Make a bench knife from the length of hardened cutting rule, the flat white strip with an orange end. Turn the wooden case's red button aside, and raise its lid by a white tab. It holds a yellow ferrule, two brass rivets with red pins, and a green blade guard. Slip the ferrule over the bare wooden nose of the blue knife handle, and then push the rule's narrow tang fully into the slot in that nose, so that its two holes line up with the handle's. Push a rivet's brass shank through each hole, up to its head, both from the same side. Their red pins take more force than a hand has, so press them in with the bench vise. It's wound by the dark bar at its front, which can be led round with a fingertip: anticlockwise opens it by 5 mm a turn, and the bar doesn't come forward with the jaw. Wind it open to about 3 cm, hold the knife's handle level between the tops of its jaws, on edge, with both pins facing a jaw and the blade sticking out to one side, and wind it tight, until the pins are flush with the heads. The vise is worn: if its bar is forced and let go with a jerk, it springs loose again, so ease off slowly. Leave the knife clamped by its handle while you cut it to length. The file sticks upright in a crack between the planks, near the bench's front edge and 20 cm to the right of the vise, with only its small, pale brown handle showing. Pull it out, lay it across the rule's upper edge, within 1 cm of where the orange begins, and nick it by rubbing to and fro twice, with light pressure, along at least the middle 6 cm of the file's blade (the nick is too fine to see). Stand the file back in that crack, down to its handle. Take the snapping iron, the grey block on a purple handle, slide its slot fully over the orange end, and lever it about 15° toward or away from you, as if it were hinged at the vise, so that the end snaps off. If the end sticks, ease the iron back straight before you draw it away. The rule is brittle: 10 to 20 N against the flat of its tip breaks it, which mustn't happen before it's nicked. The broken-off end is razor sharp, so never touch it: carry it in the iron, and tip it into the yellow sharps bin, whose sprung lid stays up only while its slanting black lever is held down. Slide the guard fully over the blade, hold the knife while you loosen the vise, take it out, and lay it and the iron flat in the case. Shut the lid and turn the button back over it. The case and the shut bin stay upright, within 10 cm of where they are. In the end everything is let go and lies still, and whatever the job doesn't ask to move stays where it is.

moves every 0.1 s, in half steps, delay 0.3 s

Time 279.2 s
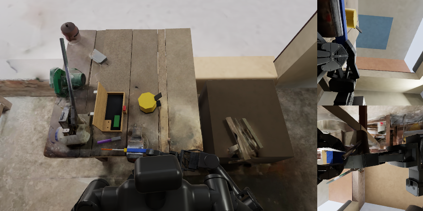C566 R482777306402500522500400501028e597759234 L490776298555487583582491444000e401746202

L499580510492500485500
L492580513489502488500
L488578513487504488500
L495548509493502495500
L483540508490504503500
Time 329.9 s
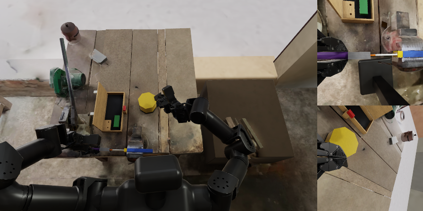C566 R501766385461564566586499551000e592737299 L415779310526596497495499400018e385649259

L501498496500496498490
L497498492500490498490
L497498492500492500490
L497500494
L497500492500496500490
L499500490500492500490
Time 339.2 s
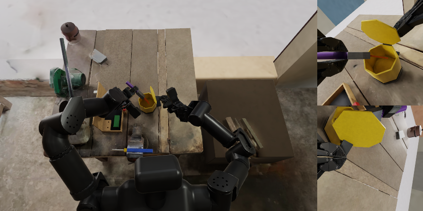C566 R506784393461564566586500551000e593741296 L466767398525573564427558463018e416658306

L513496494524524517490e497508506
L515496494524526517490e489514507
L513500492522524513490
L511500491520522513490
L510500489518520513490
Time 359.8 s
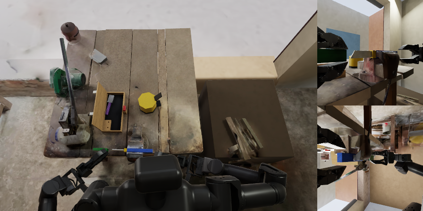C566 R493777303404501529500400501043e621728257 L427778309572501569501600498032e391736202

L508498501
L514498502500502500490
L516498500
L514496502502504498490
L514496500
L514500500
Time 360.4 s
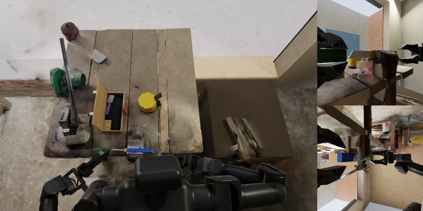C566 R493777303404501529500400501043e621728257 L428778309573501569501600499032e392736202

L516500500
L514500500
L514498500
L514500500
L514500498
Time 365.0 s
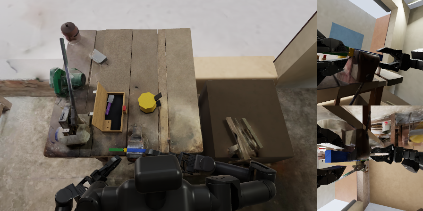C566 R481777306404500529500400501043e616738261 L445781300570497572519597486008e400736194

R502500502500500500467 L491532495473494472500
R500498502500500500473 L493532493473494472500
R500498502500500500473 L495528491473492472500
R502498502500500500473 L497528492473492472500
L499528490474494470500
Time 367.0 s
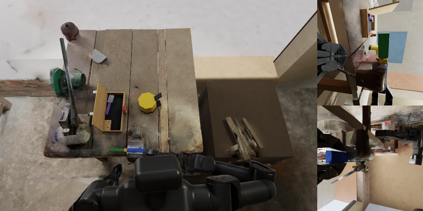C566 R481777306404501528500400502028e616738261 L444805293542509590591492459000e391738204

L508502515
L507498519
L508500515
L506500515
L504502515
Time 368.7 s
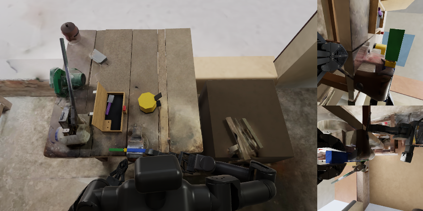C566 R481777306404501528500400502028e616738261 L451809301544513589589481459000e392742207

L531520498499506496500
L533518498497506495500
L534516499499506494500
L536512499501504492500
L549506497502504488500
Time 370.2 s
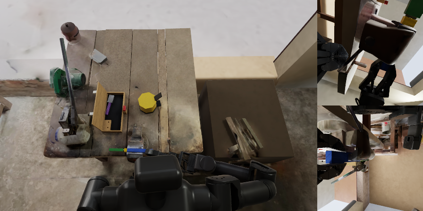C566 R481777306404501528500400502028e616738261 L486806299552487584578467447000e418761209

L485512474
L489510478
L490508483
L492506485
L492506485
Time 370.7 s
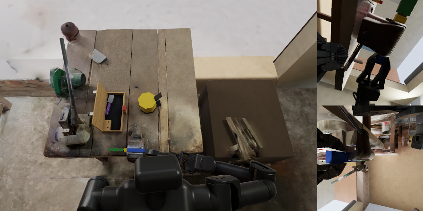C566 R481777306404501528500400502028e616738261 L485805294550483585578467447000e421762208

L492508485
L492508485
L495506489
L499504496
hold
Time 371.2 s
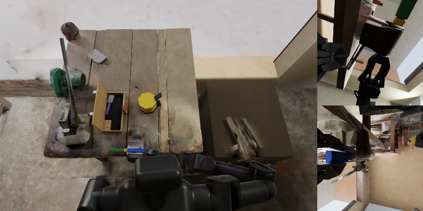C566 R481777306404501528500400502028e616738261 L483806291550483585578467447000e421761207

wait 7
R500494500 L486476484503504508500
R500488500 L476454468508506517500
R498482498 L463446461511506522500
R498490498 L477468477506502513500
R500488500 L477466479504502513500
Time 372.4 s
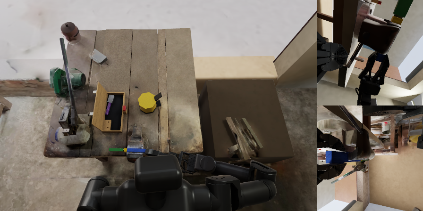C566 R481776306404501528500400502028e616738261 L482803288553484583578471445000e418759205

R500482498 L477450473510506517500
R500476498 L466442467511508520500
R500468500 L467432475509510525500
R500458500 L468418484510514532500e440392464
R498466502490496499490 L475418503508516527500
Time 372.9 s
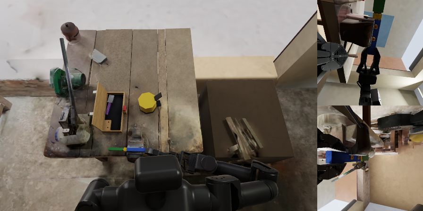C566 R481772307404500529500400502028e617736261 L475791281559485579578489439000e408746197

R499478508480494499490 L485430520503514525500
R501484510480494497490 L495438524503514521500
R501494510478494497490 L502446533502514516540
R501498510476494499490 L506452545498514516540
R500504514476494497490 L509448552498514516537
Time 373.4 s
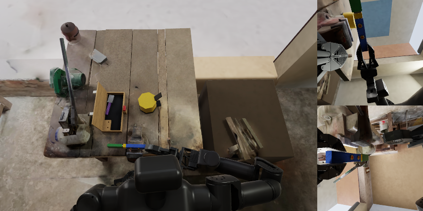C566 R482764310404503528500401511028e619732263 L470774282570496571571511430000e394724193

R499504506488496498490 L508466527501510508518
R499502506488496498490 L510468530501508508507
R499504506478494499490 L509468550496510514500
R500502514476492499490 L514452558498514514500
R499502506486494498490 L512468532501510508500
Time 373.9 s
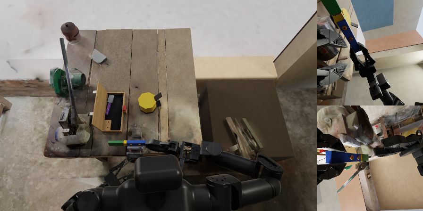C566 R483763314404509525498404529028e619731266 L470764292577507564562518423042e383713199

R499502506486496498490 L510468534501508508500
R499504506476494499490 L507468549496510514500
R500502512476494499490 L512452558500514516500
R499502506488496498490 L509468536501510508500
R499502506484494498490 L507472537498510514500
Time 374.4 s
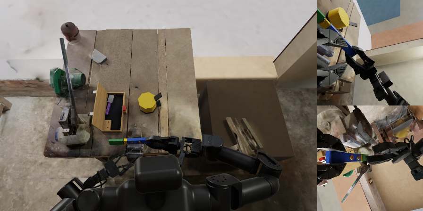C566 R483763318403514519496412547028e618731269 L472758304580517557554520418043e377710206

R501504510470492498490 L503476555491512523500
R500502514478494499490 L505464549498514518500
R500502516476494499490 L502472547495512522500
R502502518466492497490 L495484554488512529500
R503502525464492497490 L495482554490514531500
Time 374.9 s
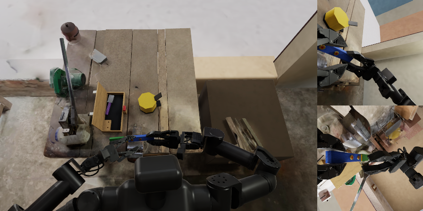C566 R484764323403519513493423564028e616732273 L473752316582532547543520412043e371710219

R503502525464492497490e481518522 L487490553488512531500
R501504524464492497490e479518521 L486496546486510530500
R500502526464494499490 L484500544484508532500
R502502527462492499490 L483506538482508532500
R503500525464492499490 L483506536484508530500
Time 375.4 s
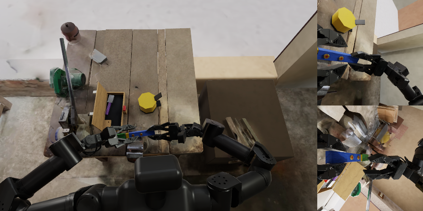C566 R485764330403524501488447584028e612734278 L470751327575558532530513406043e365705244

R500502514480496499490 L491502523492506517500
R499502510484496498490 L493502519492504513500
R501502508478494499490 L488510516490502517500
R500502512480494499490 L489508519490504517500
R499502508486496498490 L494504513492502511500
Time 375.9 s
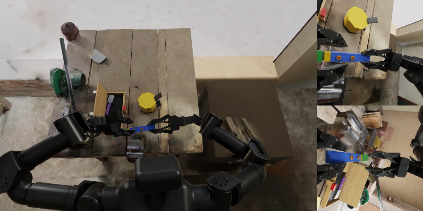C566 R485764337403523491484474595028e607736284 L466754334561577518523504403043e367695267

R499502506488496498490 L497500510499500506500
R501502504486494500490
R501502506484494500490
R499502508484496500490
R499502506486496500490
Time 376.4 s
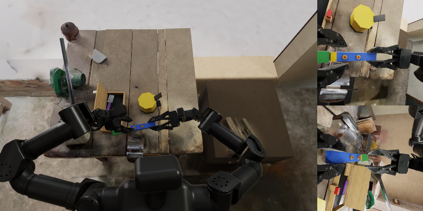C566 R486764340404523484482490598028e604736288 L464755337554584511521500402043e370690276

R500502498494496499490
R499502496
R499504492
R499504492
R499504492
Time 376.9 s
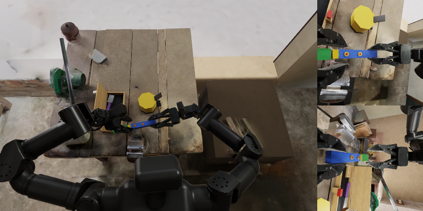C566 R486764343404521480480500598028e602737290 L464755337553584512521500402043e370690276

R499504492
R499504492
R499504492
R499502494
R499502496
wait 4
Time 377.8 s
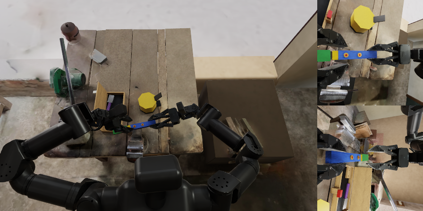C566 R486764342404521479479500598028e602737291 L464755337553584512521500402043e370690276

L508512501
L516526504
L520534499
L516530498
L512524498496498499500
L508514499
L506512499
L508512501
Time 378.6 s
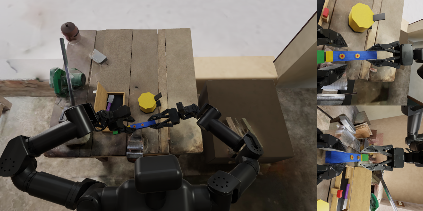C566 R486764342404521479479500598028e602737291 L467761338553584513521501402043e371691279

L508514501
L508514501
L508516499
L506512499
L502506498
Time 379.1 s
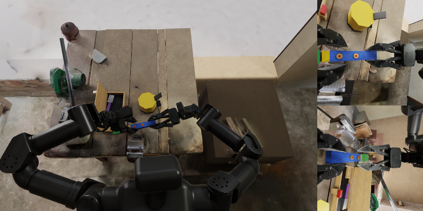C566 R486764342404521479479500598028e602737291 L469763339553584513522501402043e372691281

hold
hold
hold
L500502500498498500460
L500502500498500500460
L500500500500500500467
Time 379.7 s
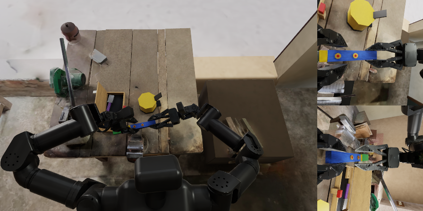C566 R486764342404521479479500598028e602737291 L470765339553584512522501402043e373691282

L500500500500500500473
L500500500500500500473
L500500500500500500474
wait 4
R500500500500500500519
R500500500500500500519
R500500500500500500517
R500500500500500500507
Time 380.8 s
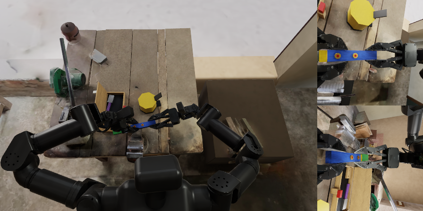C566 R486764342404521479479500598028e602737291 L470765338553584512522500402028e373691282

hold
hold
hold
hold
hold
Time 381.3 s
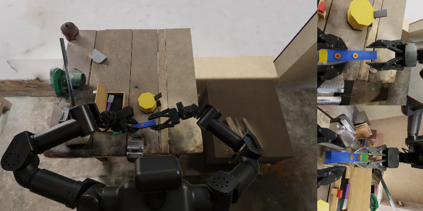C566 R486764342404521479479500598045e602736290 L470765338553584512522500402028e373691282

hold
R530494504500502500500
R557488510500504500500
R575486516
R543492508
R544494504500514498500 L475500507500492500490
R559490494500524498500 L450502511500484498490
R568492493498522498500 L448502513500482498490
R564494487498524498500 L461502521499476496490
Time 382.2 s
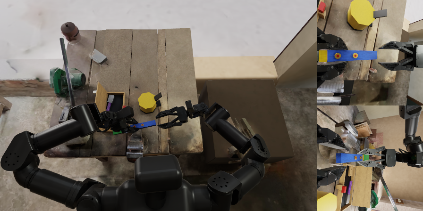C566 R497762344404521483482500598045e608732286 L469765339553584512523500403028e373691281

R569492485500530498500 L471502534499470496490
R553498485498522498500 L478504527498478498490
R551500485499522496500 L480504526499478496490
R561492484500528498500 L475504535499470496490
R551498485498522498500 L478504529498476498490
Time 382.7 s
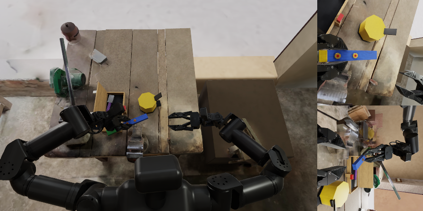C566 R513759343403522506506500600045e621721270 L459766344551583522542498409028e369694275

R549502480497522495500 L480506528499478496490
R561494482498528498500 L477506533499470496490
R551500485498520498500 L478506525498476498490
R520508489496508497500 L480508528499476496490
R503504494 L473512539499468496490
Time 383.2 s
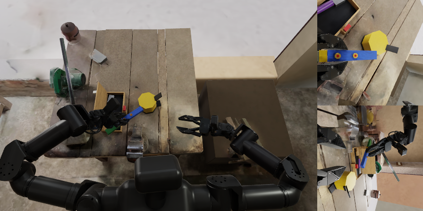C566 R527756340407523528528499596045e627708258 L454766352548581533561496421028e369695274

L466518542498464498490
L468520542498462498490
L468528540498464498490
L467532538498464500490
L467540536498464502490
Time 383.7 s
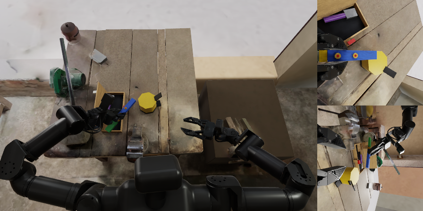C566 R531757339409524533534500594045e628701254 L447769362539580545581494442028e369696274

L469544536497464504490
L470548530497466504490
L477546523497472504490
L479540517497478504490
L486534514497484504490
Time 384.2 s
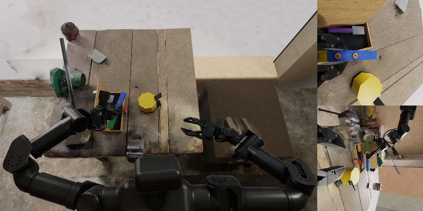C566 R531757339409524534534500594045e628701254 L438777373520581556596495473028e371698278

L488528511497488504490
L491522507497490504490
L491518507500492502490
L493516507500492502490
L491514507500492502490
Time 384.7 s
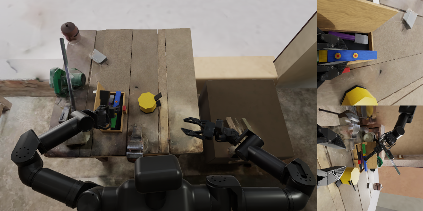C566 R531757339409524534534500594045e628701254 L433785377508582557599498490028e373700284

L495512505500494502490
L493514505500494502490
L495512503500494502490
L498506502
hold
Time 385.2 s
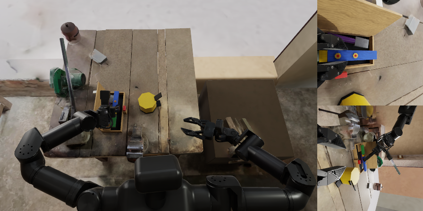C566 R531757339409524534534500594045e628701254 L431788379503582558600500496028e374701286

hold
hold
L498520500
L498536498
L499538494
L501530496
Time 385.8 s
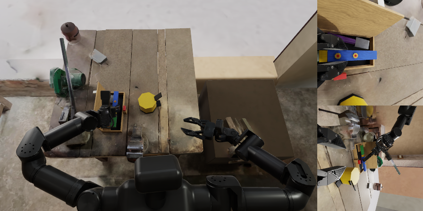C566 R531757339409524534534500594045e628701254 L431789380501582558600500498028e375701287

L502524500
L502524498
L500514498
L500512500
L500512502
